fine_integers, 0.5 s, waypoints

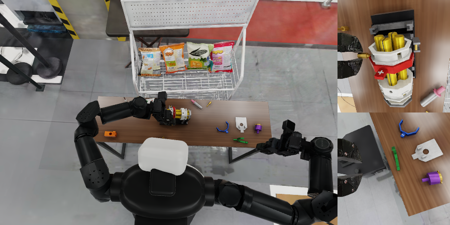R 228 -508 191, 3 20 -98, -36 -91 -20, 23. L 379 -20 106, -6 -31 -95, -3 -95 32, 11. Camera 4 -26 1327, 35 2 -94, 5 -100 -1
22827,-50838,19085,-28854,5413,77,2253,37882,-1951,10597,28194,-536,-766,1135

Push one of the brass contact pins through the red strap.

22828,-50823,19089,-28849,5412,76,2230,38745,-1970,10703,28179,-266,-604,0
